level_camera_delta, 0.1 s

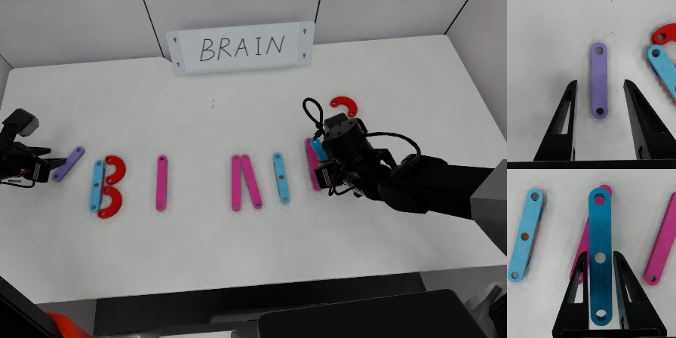R 160 642 297, -24 79 56, 91 -1 42, 21. L -437 657 317, 30 79 54, 87 0 -49, 41. Camera 712, 0 91 40, 100 0 0

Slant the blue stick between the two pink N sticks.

R524520538500490501489 L500500500500500500501
